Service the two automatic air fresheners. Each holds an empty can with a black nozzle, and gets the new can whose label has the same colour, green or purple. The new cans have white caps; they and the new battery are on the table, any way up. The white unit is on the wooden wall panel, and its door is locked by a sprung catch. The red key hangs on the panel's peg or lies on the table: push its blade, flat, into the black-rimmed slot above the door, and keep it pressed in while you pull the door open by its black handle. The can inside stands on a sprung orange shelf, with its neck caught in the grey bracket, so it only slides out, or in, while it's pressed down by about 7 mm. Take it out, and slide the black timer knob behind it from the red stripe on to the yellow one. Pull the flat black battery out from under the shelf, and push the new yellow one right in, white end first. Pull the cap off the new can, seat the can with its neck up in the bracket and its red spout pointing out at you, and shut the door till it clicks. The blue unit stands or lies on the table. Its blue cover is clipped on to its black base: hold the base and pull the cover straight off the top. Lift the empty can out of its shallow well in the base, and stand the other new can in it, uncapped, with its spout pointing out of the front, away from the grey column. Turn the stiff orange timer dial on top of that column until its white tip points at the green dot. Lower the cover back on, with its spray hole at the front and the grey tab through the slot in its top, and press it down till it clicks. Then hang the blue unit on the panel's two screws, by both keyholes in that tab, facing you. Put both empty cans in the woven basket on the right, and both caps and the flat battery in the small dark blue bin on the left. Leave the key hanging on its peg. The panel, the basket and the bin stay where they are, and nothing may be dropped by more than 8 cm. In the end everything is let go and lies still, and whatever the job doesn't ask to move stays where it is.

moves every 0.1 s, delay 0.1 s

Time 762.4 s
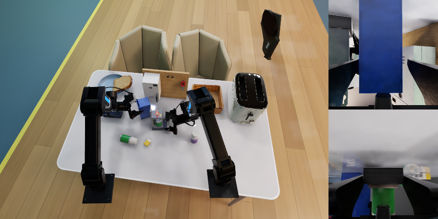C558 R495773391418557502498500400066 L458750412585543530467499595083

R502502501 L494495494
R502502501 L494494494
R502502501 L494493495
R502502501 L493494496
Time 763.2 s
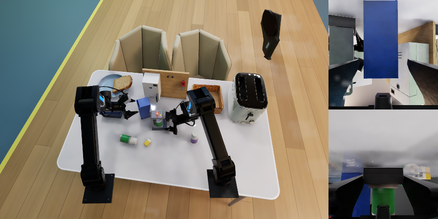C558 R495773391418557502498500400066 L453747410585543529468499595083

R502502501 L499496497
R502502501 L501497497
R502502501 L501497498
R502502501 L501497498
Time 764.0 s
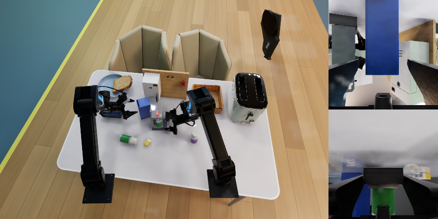C558 R495773391418557502498500400066 L453746409586543529469499595083

R502502501
R502502501
R502502501
R502502501 L502485493504505506495
R502502501 L503471486507509512495
R502502501 L504464484509512516491
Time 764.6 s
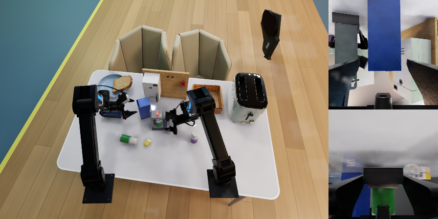C558 R495773391418557502498500400066 L453740407585546527473493596078

R502502501 L506469481508513517494
R502502501 L508475479507513517491
R502502501 L507476479507513517494
R502502501 L509478481507513517492
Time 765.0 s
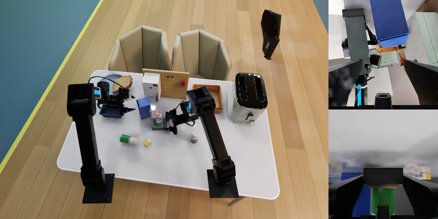C558 R495773391418557502498500400066 L455727401578559520493477597067

R502502501 L510479482506514516494
R502502501 L513483483506514516492
R502502501 L515486484506514516494
R502502501 L518489486507515515492
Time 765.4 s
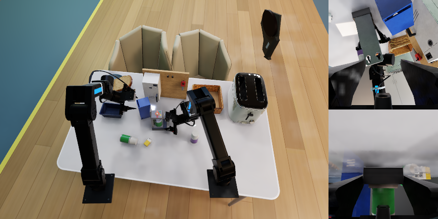C558 R495773391418557502498500400066 L460718395569572513516468593057

R502502501 L519492487506516515494
R502502501 L519493488506516515492
R502502501 L520493488506516514495
R502502501 L519492488506516514493
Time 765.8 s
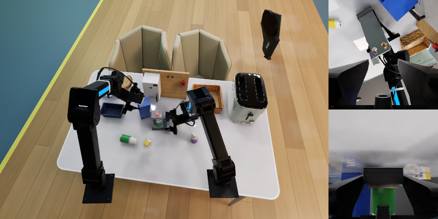C558 R495773391418557502498500400066 L469714390558581506541464584047

R502502501 L519492488506516514495
R502502501 L518492488506516514492
R502502501 L518492489505517514494
R502502501 L515496491505517513492
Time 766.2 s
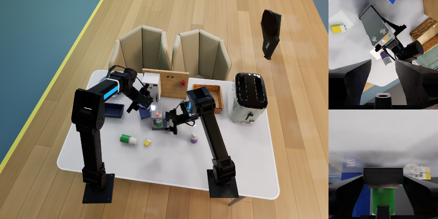C558 R495773391418557502498500400066 L477711386545589502563466569038

R502502501 L513501493504517513495
R502502501 L509509496503517513494
R502502501 L508513498503518513500
R502502501 L505517501504518513500
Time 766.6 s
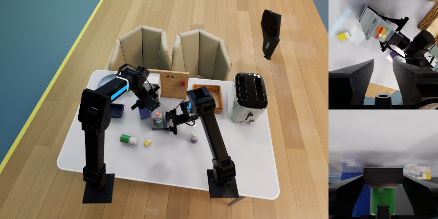C558 R495773391418557502498500400066 L482711385533594500582472550030

R502502501 L504519503504519513500
R502502501 L503522505503519513500
R502502501 L502524506503519513500
R502502501 L500525506503518513495
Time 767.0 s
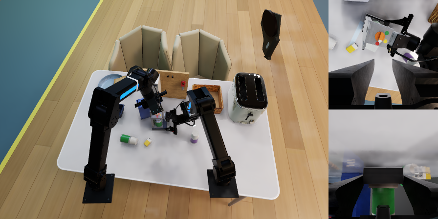C558 R495773391418557502498500400066 L485719387519598499594482528030

R502502501 L499523506503516511495
R502502501 L499519506502513509500
R502502501 L498515505502510508500
R502502501 L498513504501508507500
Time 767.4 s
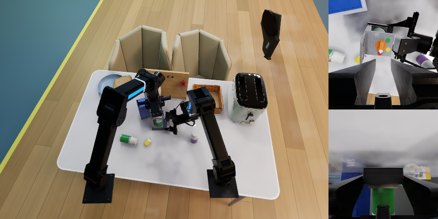C558 R495773391418557502498500400066 L485725389509600500599491510025

R502502501 L498511503501506506500
R502502501 L497510502500505505500
R502502501 L498510502501505505500
R502502501 L498510502501505505500
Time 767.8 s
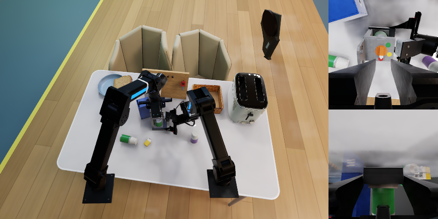C558 R495773391418557502498500400066 L486728391506600500600494504025

R502502501 L498511502501506505500
R502502501 L498508502500504504500
R502502501 L497505501500502504500
R502502501 L497502499500500503500
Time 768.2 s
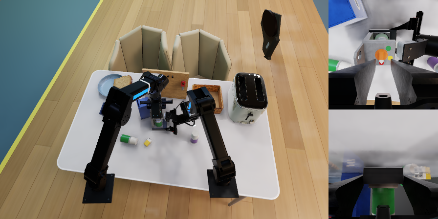C558 R495773391418557502498500400066 L486730392503600501600497499025

R502502501 L497503498
R502502501 L497503498
R502502501 L497503498
R502502501 L497503498
